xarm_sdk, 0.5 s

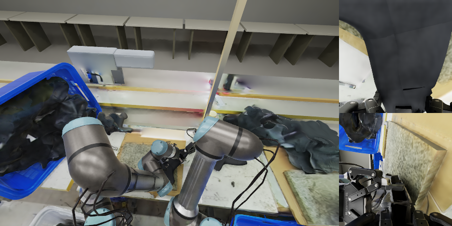R 423 -126 79, -52 80 -28, 16 -23 -96, 28. L 416 -117 75, 31 -46 -83, 82 58 -1, 66. Camera -47 -42 986, 68 3 -73, 6 -100 2
right.set_servo_cartesian([422.9, -125.5, 79.1, -106.3, -0.3, 33.2])
right.set_gripper_position(276)
left.set_servo_cartesian([415.8, -117.2, 74.7, -179.3, 33.7, 125.8])
left.set_gripper_position(642)

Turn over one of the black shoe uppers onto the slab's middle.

right.set_gripper_position(0)
left.set_servo_cartesian([415.8, -117.2, 74.7, -179.3, 33.8, 125.7])
left.set_gripper_position(848)
